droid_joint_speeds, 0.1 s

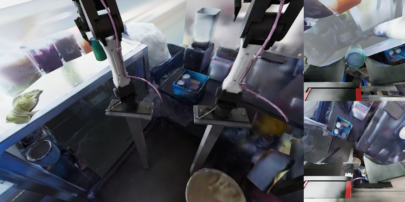R joints -12 85 111 -87 -5 -10, 274 -259 586, 49 -2 -87, -1 -100 1, 70. L joints 41 90 93 -68 0 2, 253 428 496, 33 28 -90, 63 -78 -1, 63. Camera -423 -3 818, 65 16 -74, 16 -98 -7

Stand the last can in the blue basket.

[0.00, 0.00, 0.00, 0.00, 0.00, 0.00, 0.19, -0.41, -0.19, -0.07, -0.05, 0.01, 0.02, 0.76]
